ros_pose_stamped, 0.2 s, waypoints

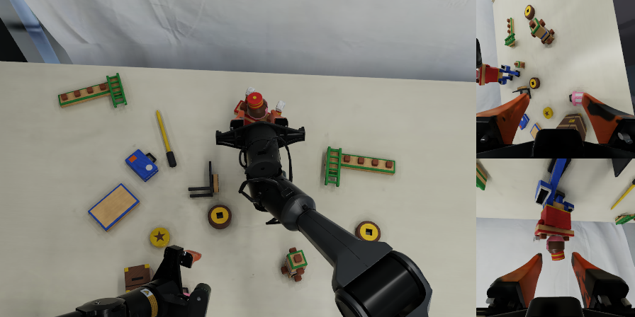R 483 -59 195, 87 6 -49, -8 100 -1, 56. L 170 57 118, 44 -40 -81, -83 16 -53, 99. Camera -17 -42 989, 46 2 -89, 4 -100 0
right_pose: {position: {x: 0.4833, y: -0.0590, z: 0.1945}, orientation: {x: -0.037, y: 0.861, z: 0.014, w: 0.506}}
right_gripper: {position: 0.0559}
left_pose: {position: {x: 0.1696, y: 0.0568, z: 0.1182}, orientation: {x: -0.571, y: 0.759, z: -0.306, w: 0.058}}
left_gripper: {position: 0.0993}

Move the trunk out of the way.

right_pose: {position: {x: 0.4824, y: -0.0569, z: 0.1935}, orientation: {x: -0.035, y: 0.862, z: 0.014, w: 0.505}}
right_gripper: {position: 0.0569}
left_pose: {position: {x: 0.1628, y: 0.0706, z: 0.1135}, orientation: {x: -0.508, y: 0.814, z: -0.261, w: 0.112}}
left_gripper: {position: 0.0998}
